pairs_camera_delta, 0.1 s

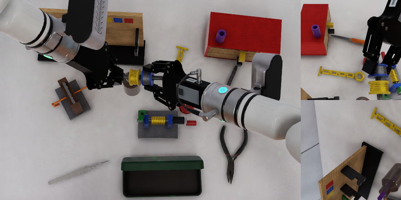R 3 -41 811, -70 -27 66, 6 90 43, 32. L -66 -46 826, 50 28 82, -11 96 -26, 16. Camera 916, 0 -26 -96

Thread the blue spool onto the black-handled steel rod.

R: position x=-3 y=-1 z=+1 rotation rx=-0.1 ry=+0.2 rz=-0.1 grip=-32 | L: rotation rx=+0.1 ry=+0.0 rz=+0.0 grip=-16
